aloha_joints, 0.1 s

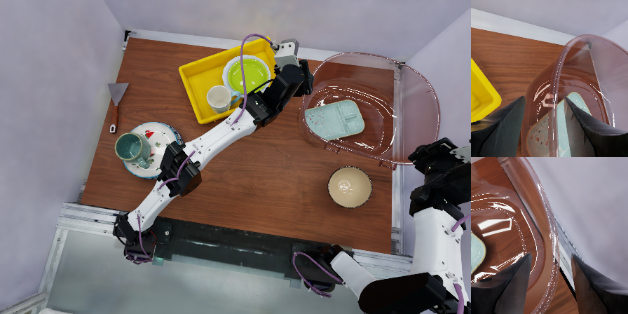R joints -35 82 50 7 -6 0, 359 -540 163, 79 -45 -43, -51 -86 -3, 44. L joints -43 148 139 -8 -15 -42, 549 -161 169, 86 -42 -30, -19 -80 57, 44. Camera 134 -12 794, 20 5 -98, 15 -99 -2
[-0.742, 2.585, 2.426, -0.146, -0.264, -0.726, 0.50, -0.616, 1.433, 0.875, 0.121, -0.098, -0.001, 0.51]

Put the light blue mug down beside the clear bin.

[-0.752, 2.565, 2.397, -0.256, -0.258, -0.701, 0.51, -0.623, 1.401, 0.910, 0.117, -0.154, 0.030, 0.51]
